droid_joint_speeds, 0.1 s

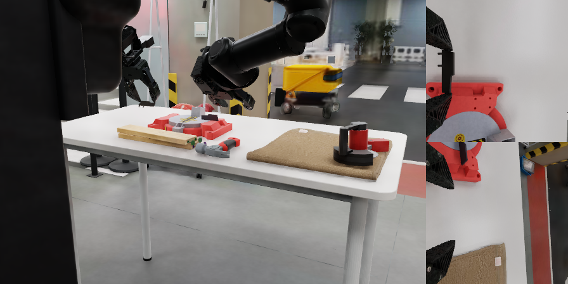R joints -54 -56 96 -124 -83 -9 -70, 461 -161 106, 80 -3 -60, -5 -100 -2, 76. L joints -66 59 -85 -113 124 21 64, 466 204 94, 44 1 -90, 5 -100 1, 63. Camera -664 -673 349, 85 46 -27, 47 -88 0

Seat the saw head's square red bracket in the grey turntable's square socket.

[-0.02, -0.34, -0.02, -0.19, -0.13, 0.01, 0.16, 0.18, 0.15, -0.02, -0.05, -0.19, -0.55, -0.39, 0.01, 0.43]
